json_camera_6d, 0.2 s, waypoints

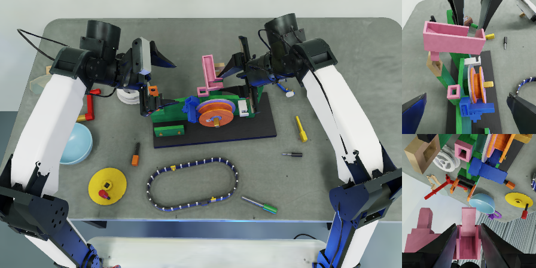R 49 -119 695, -74 13 66, 16 99 -1, 23. L -66 -116 683, 80 7 60, 9 97 -24, 86. Camera 851, -1 -43 -90
{"right": {"position": [0.049, -0.119, 0.695], "rotation": [0.656, -0.098, 0.749, 0.163, 0.987, -0.014], "gripper": 0.023}, "left": {"position": [-0.066, -0.116, 0.683], "rotation": [0.597, -0.245, -0.764, 0.095, 0.967, -0.236], "gripper": 0.086}}

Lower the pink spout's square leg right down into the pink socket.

{"right": {"position": [0.034, -0.108, 0.702], "rotation": [0.694, -0.011, 0.720, 0.134, 0.984, -0.114], "gripper": 0.000}, "left": {"position": [-0.065, -0.113, 0.686], "rotation": [0.594, -0.263, -0.760, 0.094, 0.961, -0.259], "gripper": 0.087}}
